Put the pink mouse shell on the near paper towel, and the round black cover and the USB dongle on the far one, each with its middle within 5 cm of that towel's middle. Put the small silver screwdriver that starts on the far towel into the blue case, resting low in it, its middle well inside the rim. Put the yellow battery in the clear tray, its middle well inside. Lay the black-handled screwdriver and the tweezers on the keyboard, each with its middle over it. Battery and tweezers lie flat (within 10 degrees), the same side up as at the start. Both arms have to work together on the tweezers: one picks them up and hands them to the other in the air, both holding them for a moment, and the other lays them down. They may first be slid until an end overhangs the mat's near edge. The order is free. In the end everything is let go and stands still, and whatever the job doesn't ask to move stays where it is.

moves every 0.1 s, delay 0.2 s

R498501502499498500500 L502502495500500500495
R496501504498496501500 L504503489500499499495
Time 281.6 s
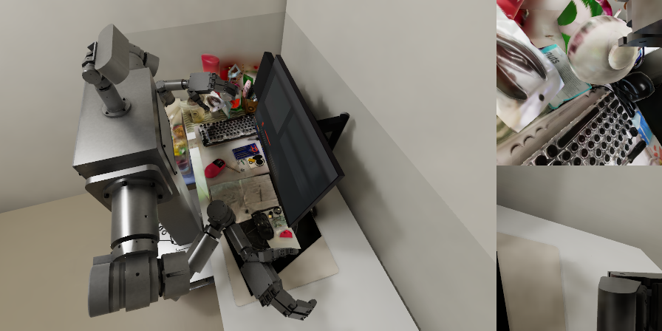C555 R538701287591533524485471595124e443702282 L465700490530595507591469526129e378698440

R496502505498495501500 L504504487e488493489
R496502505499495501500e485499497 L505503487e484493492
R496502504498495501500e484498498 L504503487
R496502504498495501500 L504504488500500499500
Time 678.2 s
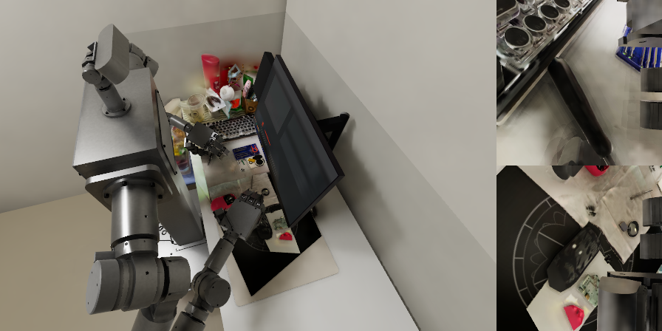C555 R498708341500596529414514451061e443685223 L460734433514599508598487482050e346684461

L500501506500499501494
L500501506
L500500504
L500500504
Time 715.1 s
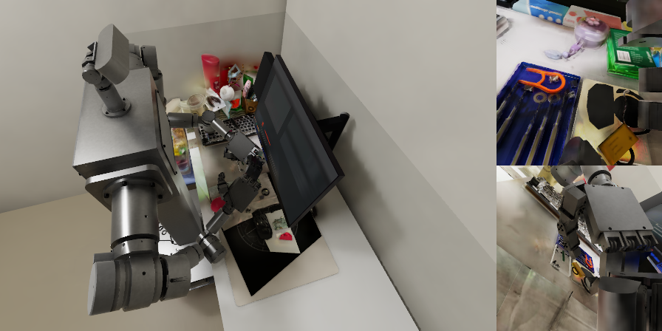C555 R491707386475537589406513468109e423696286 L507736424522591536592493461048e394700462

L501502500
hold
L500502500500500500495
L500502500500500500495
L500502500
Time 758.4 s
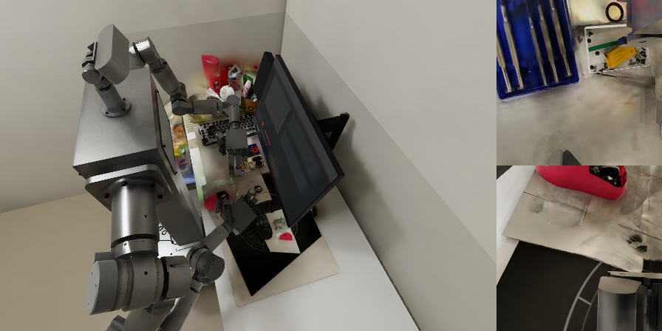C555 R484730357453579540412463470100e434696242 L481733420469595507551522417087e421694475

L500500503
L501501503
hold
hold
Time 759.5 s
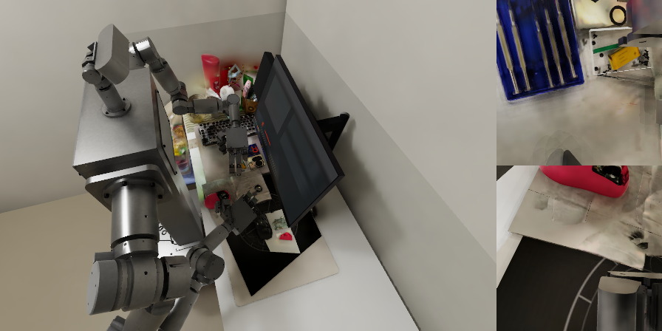C555 R485729356454580539412463470100e434696242 L481732422469595507551523417086e422694476

R497498510 L500499496
R498499510 L500499495
R498499509 L500499495
R498499509 L499500496
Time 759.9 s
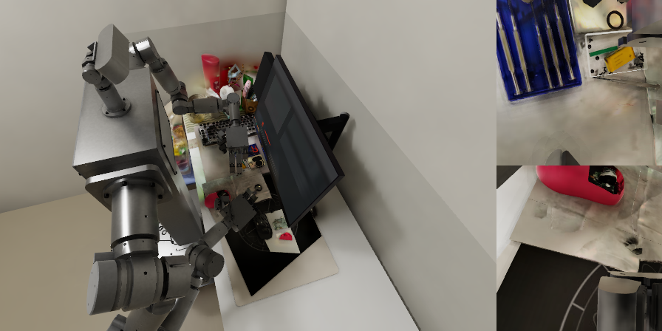C555 R484727359454580539412463470100e435697244 L482731421469595507551523417086e421694476

R498499508 L499500496
R498499506 L500500497
R498500505 L500500497
R499500506 L500500497
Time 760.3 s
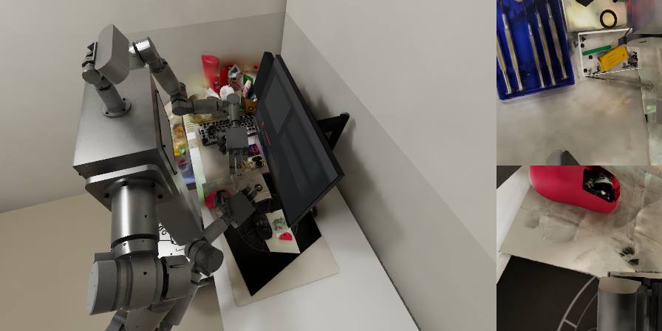C555 R483726362454580539412463470100e434698248 L482731420470595507551523417086e421694475

R499500505 L500500497
R499500505 L500500498
R499500505 L500500498
R499499504 L500501498
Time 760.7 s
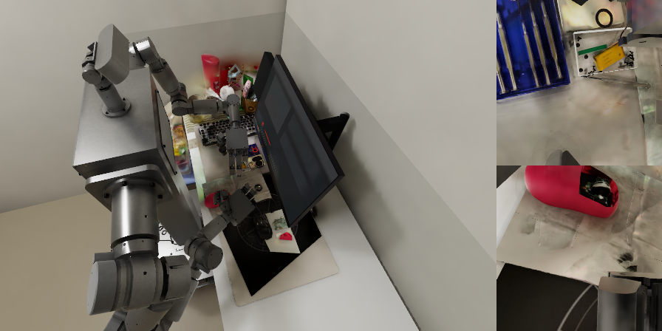C555 R483727364454580539412463470100e433698250 L482731418470595507552523417086e421694474

R499499503e494500506 L500500498
R499500503e493500507 L500500498
R499499504
R499499503 L500500499
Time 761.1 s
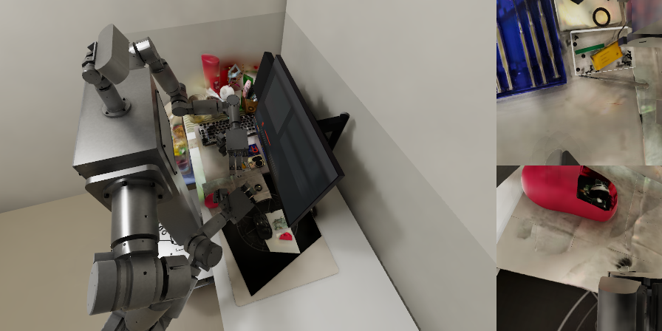C555 R482727366454580538412463470100e432699252 L482731418470595507551523417086e421694474

R499500503 L500500499
R499500503 L500500499
R499499503 L500500499
R499500502 L500500498
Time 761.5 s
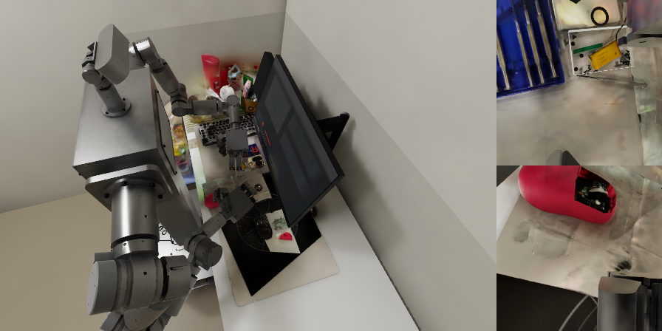C555 R482727367454580539412463470100e431699253 L482731417470595507551523417086e421694474

R500500502
R500500502 L500500499
R499500503 L499501499
R499499503e494500506 L500501499
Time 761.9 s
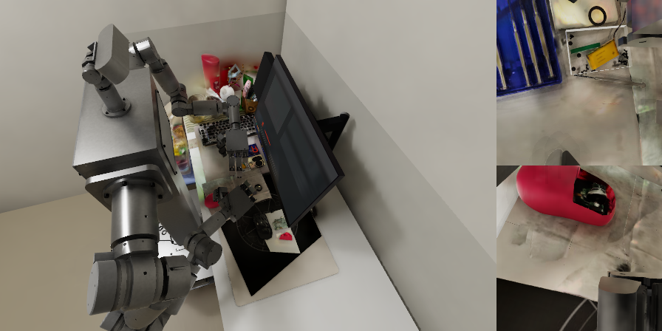C555 R482727367454580539412463470100e431699254 L482731417470595507551523417086e421694473

R499499502e494500506 L500500499
R499499502
hold
hold
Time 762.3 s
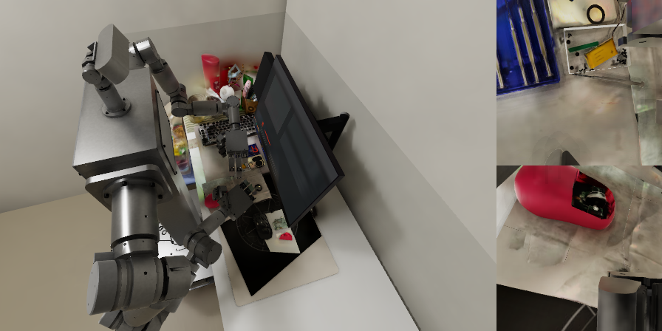C555 R481727369454580538412463470100e429699256 L482731416470595507551523417086e421695473

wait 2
R500504500 L499502501
R500509500 L499504502
R500510500 L499504502
R500509500 L499504501
R500506500 L499503501
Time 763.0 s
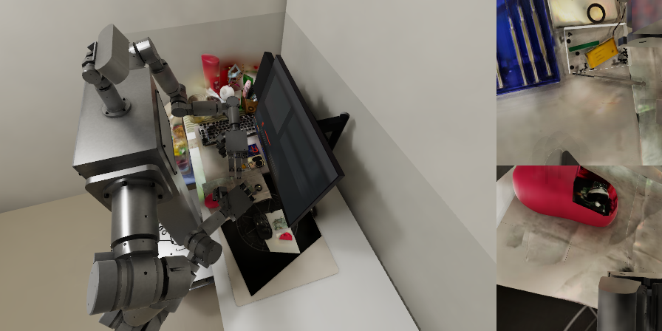C555 R481729369454580538412463470100e429699256 L481732416470595507551523417086e421695473

R502502497 L499503502
R503501494 L498504502
R502501496 L499502501
R502500496
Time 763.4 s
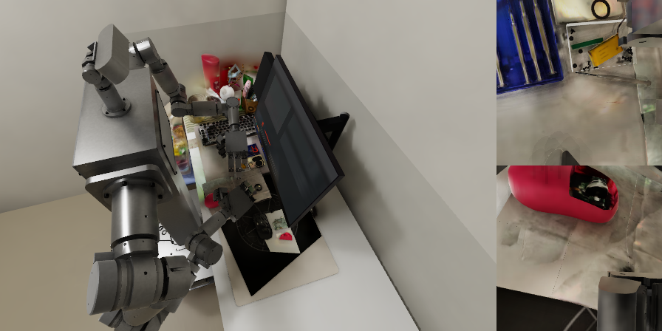C555 R482730369453579540412463469099e429699256 L481733417470595508551523417086e420695473

R502501495
R502501495
R502501495
R502501495
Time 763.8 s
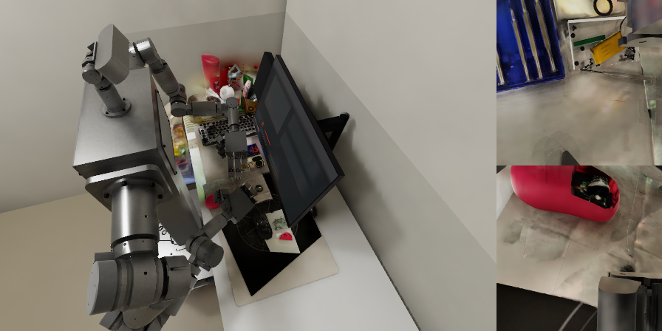C555 R482730368453579540412463469099e430699254 L480734417470595507551523417086e420695473

R502501496
R502501497
R502501497
R502501497
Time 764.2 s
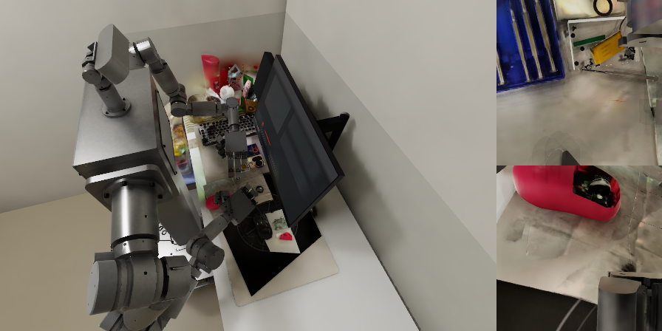C555 R483730366453579540412463469100e431698252 L480734417470595507551523417086e420695473

R502501497
R502501497
R502501497
R501501497
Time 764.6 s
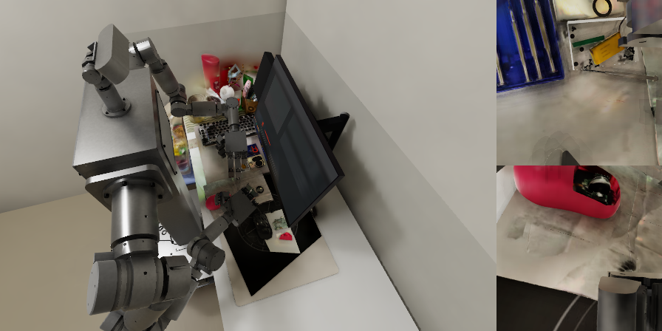C555 R484730365453579540412463469100e431698251 L481733417470595507551523417086e420695473

R501501497
R502501497
R502501497
R501501497
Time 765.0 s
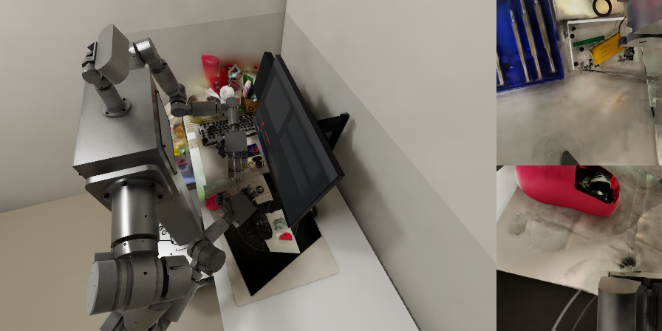C555 R484730364453579540412463469100e432698250 L481733417470595507551523417086e420695473

R501501497
R502501497
R501501498
hold
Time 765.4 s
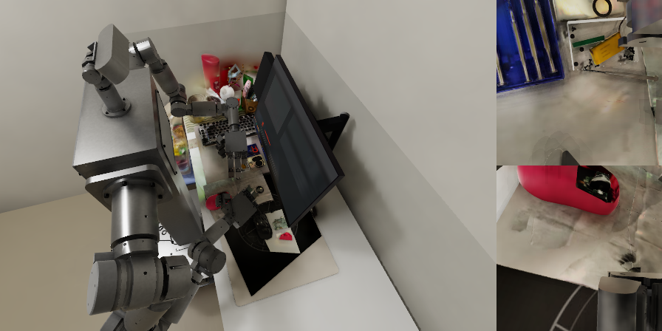C555 R485730363453579540412463469100e432698249 L481733417470595507551523417086e420695473

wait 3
R502501497
R504501496
R504501496
R503501496
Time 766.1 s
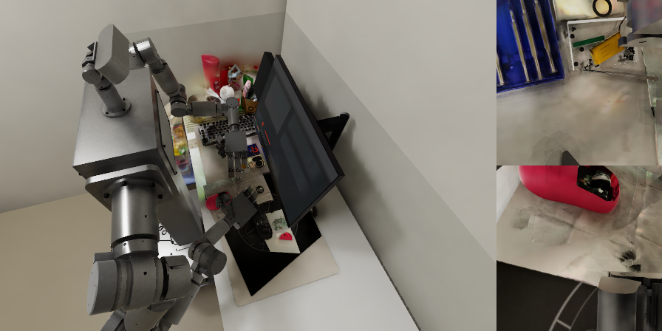C555 R485730362453578540412463469100e433698249 L481733417470595507551523417086e420695473

R503501497
R503501497
R502501497
R502501497
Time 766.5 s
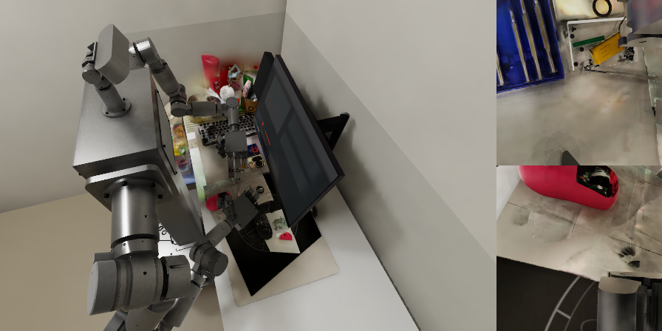C555 R486730361453578540412463469100e434698247 L481733417470595507551523417087e420695473

R502501497
R502501497
R502501498
R502501498
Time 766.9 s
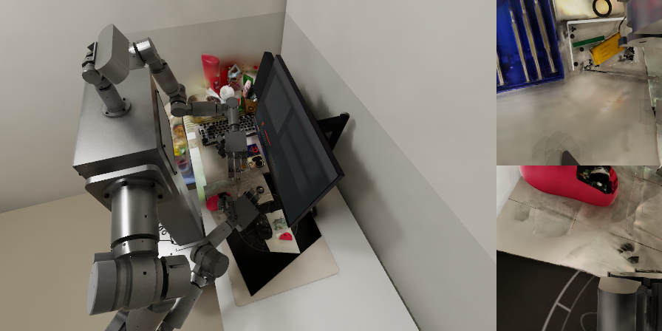C555 R487730360453578540412463469100e435697246 L481733417470595507551523417087e420695473

R502501498
R502502498
R502501497
R502501497
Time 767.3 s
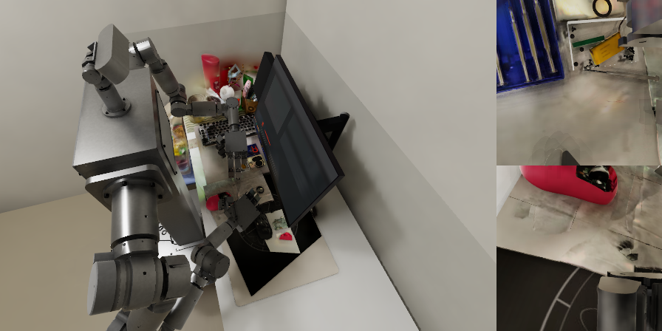C555 R488730360453578540412463469100e435697246 L481733417470595507551523417087e420695473

R502502497
R502501498
R502501498
R502502498
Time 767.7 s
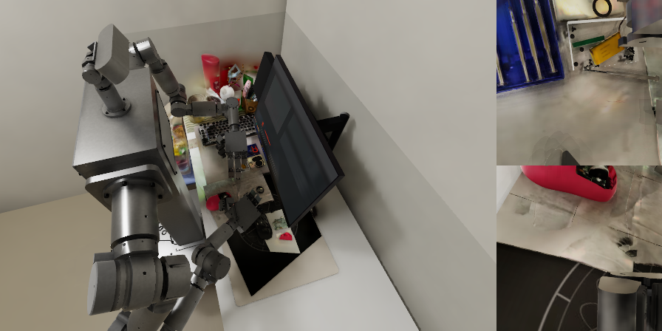C555 R488730359453578541412463469100e436697245 L481733417470595507551523417087e420695473

R501501499
hold
R501502499
R501502499
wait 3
L500500502
L500500504
L501501504
L501501503
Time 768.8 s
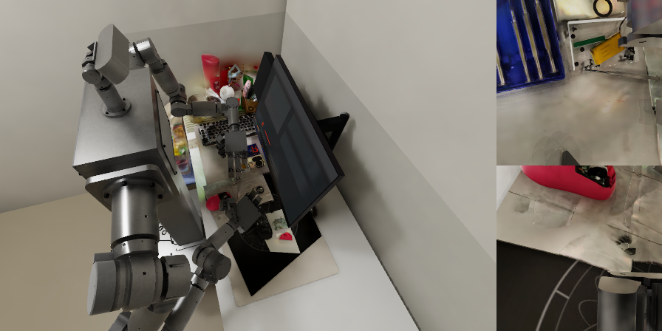C555 R489730359453578541412463469099e436697245 L481733417470595507551522417087e420695473

L500500503
L500500504
L501500504
L501500503
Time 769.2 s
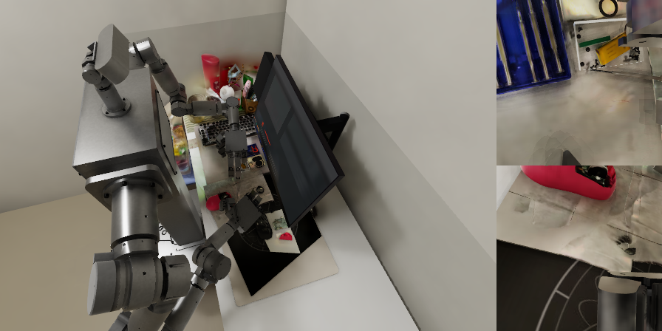C555 R489730359453578541412463469099e436697245 L480734418469595507551522417087e420695474

L500501502
L500501503
L501500502
L501500502
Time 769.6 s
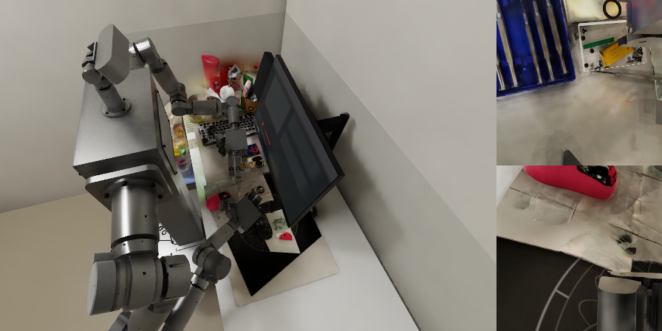C555 R489730359453578541412463469099e436697245 L481734419469595507551522417087e421695475

L501501503
L500501503
L500500503
L501500503
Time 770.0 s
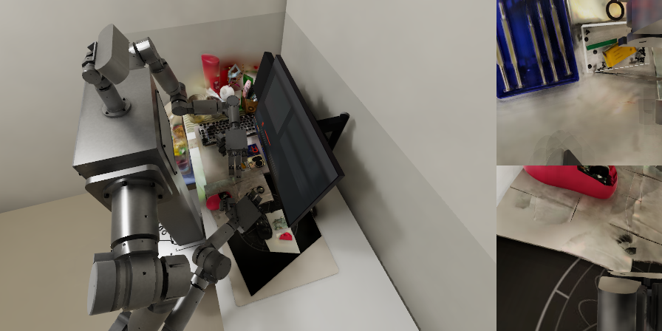C555 R489730359453578541412463469099e436697245 L481734420469595507551522417087e421694475

L501501503
L501501503
hold
hold
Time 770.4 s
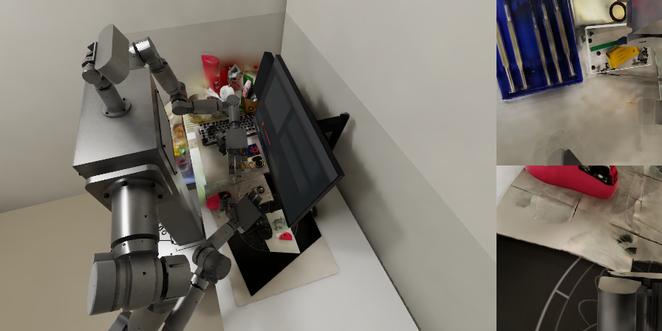C555 R489730359453578541412463469100e436697245 L481733421469595507551522417087e421694476

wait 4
L499500496
L498500492
L499499490
L499499490
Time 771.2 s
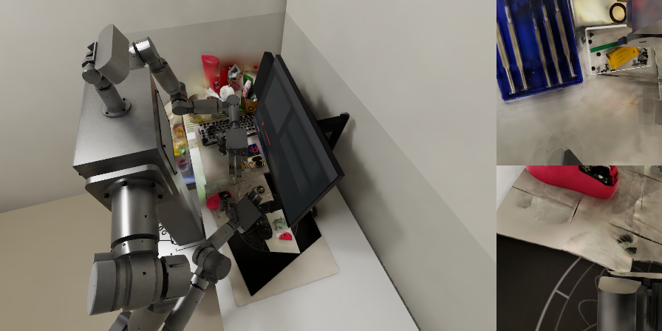C555 R489730359453578541412463469100e436697245 L481733421469595507551522417087e421694475

L499495491
L500491492
L501495492500500499483
L502500493500500498484
